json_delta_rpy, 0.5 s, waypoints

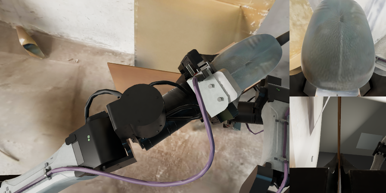R 363 -64 248, -5 95 -32, -98 -11 -18, 2. L 296 -85 554, 75 -65 11, -61 -75 -26, 62. Camera 3 -18 1029, 40 12 -91, 28 -96 0

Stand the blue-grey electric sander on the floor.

{"right": {"position": {"x": -3.1, "y": -2.4, "z": -30.6}, "rotation": {"roll": -3.8, "pitch": 4.3, "yaw": 0.8}, "grip": 0.00}, "left": {"position": {"x": -9.1, "y": 85.8, "z": 40.0}, "rotation": {"roll": -5.5, "pitch": -2.9, "yaw": 9.1}, "grip": 0.25}}
